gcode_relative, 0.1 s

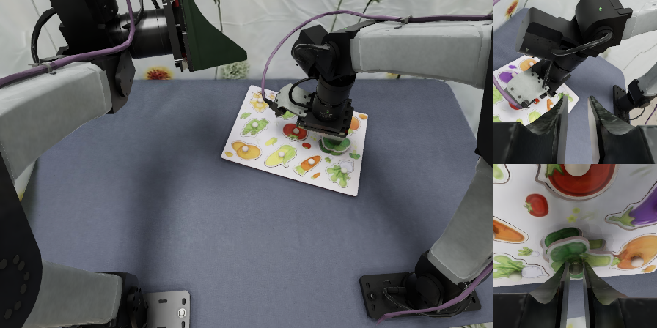R 320 -165 33, 6 -10 -99, 92 -37 10, 13. L 327 54 268, 17 -99 0, -83 -14 54, 19. Camera -25 77 565, 48 -7 -88, -8 -100 4

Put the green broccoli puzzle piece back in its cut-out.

T1 G91 G1 X0.2 Y0.2 Z-0.9 A0.0 B0.0 C0.0 S0.0
T2 G91 G1 X0.0 Y0.0 Z0.0 A0.0 B0.0 C0.0 S19.5
